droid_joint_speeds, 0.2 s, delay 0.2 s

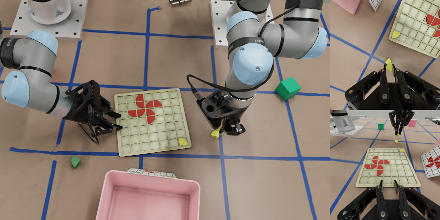R joints 86 -65 125 -138 -46 -108, 456 -83 19, -11 70 -70, 99 16 0, 40. L joints -92 -104 -119 -46 90 57, 481 224 60, -1 0 -100, -87 -50 1, 23. Camera 866 10 817, -50 6 -87, 0 100 7

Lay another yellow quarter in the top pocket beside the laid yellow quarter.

[0.00, 0.00, 0.00, 0.00, 0.00, 0.00, 0.56, -0.04, -0.03, 0.03, 0.01, 0.00, 0.39, 1.00]
